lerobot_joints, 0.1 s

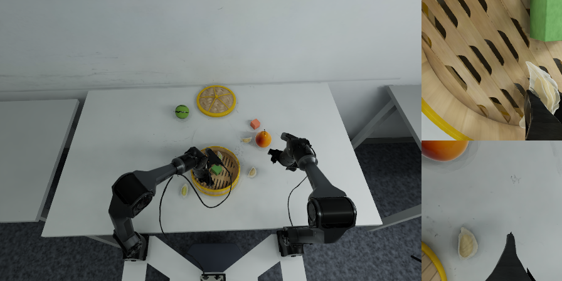R joints 0 84 -53 0 53 31, 285 -297 103, 19 -1 -98, -49 -87 -8, 54. L joints -45 107 -71 0 52 7, 255 32 49, 6 -8 -100, -79 -61 0, 16. Camera -130 -6 996, 52 0 -86, -2 -100 -2
{"right_j1.pos": -0.4, "right_j2.pos": 83.9, "right_j3.pos": -53.4, "right_j4.pos": -0.4, "right_j5.pos": 52.7, "right_j6.pos": 31.1, "right_grip.pos": 54, "left_j1.pos": -45.5, "left_j2.pos": 106.6, "left_j3.pos": -70.5, "left_j4.pos": -0.3, "left_j5.pos": 52.0, "left_j6.pos": 6.6, "left_grip.pos": 16}

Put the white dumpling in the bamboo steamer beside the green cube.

{"right_j1.pos": -0.4, "right_j2.pos": 83.9, "right_j3.pos": -53.4, "right_j4.pos": -0.4, "right_j5.pos": 52.7, "right_j6.pos": 31.1, "right_grip.pos": 54, "left_j1.pos": -45.8, "left_j2.pos": 107.2, "left_j3.pos": -70.2, "left_j4.pos": -0.5, "left_j5.pos": 51.3, "left_j6.pos": 6.6, "left_grip.pos": 10}
